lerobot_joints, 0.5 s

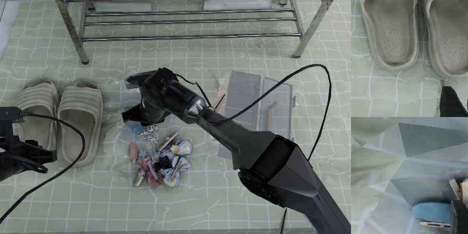R joints 47 146 -133 0 68 33, 370 115 23, 12 15 -98, 27 -96 -11, 8. L joints 21 55 -39 -16 48 24, 237 336 168, 50 0 -86, 2 -100 1, 20. Camera 9 49 761, 45 0 -89, -1 -100 0
{"right_j1.pos": 46.9, "right_j2.pos": 145.8, "right_j3.pos": -133.0, "right_j4.pos": -0.2, "right_j5.pos": 68.2, "right_j6.pos": 33.4, "right_grip.pos": 7, "left_j1.pos": 20.6, "left_j2.pos": 55.5, "left_j3.pos": -39.1, "left_j4.pos": -16.0, "left_j5.pos": 48.5, "left_j6.pos": 23.6, "left_grip.pos": 20}

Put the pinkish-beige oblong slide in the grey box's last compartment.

{"right_j1.pos": 41.7, "right_j2.pos": 133.3, "right_j3.pos": -123.3, "right_j4.pos": 1.8, "right_j5.pos": 67.0, "right_j6.pos": 16.2, "right_grip.pos": 3, "left_j1.pos": 20.6, "left_j2.pos": 55.5, "left_j3.pos": -39.1, "left_j4.pos": -16.0, "left_j5.pos": 48.5, "left_j6.pos": 23.6, "left_grip.pos": 19}
